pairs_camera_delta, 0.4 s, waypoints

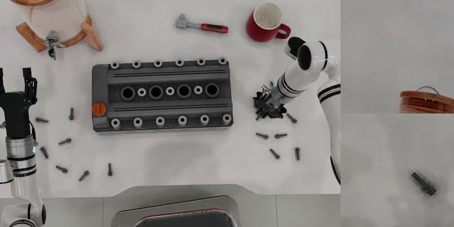R 251 -3 979, -10 33 94, 81 58 -11, 12. L -333 -84 759, -2 -98 -18, 98 2 -22, 62. Camera 972, 0 -20 -98

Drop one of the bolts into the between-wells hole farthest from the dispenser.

R: position x=-4 y=-5 z=-23 rotation rx=+3.7 ry=-1.2 rz=-3.3 grip=-12 | L: position x=+1 y=+12 z=+17 rotation rx=-3.7 ry=+4.5 rz=+0.9 grip=-34
